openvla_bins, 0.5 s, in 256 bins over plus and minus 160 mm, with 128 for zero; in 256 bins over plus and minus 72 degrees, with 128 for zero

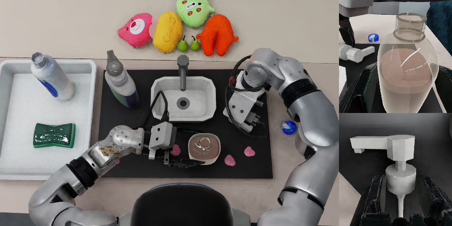R 170 -17 865, -2 43 90, -85 -48 21, 32. L 67 74 790, 99 10 7, -7 94 -34, 55. Camera 849, -4 -33 -94

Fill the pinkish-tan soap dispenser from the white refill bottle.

128 128 129 128 128 128 197 128 129 128 128 129 128 254
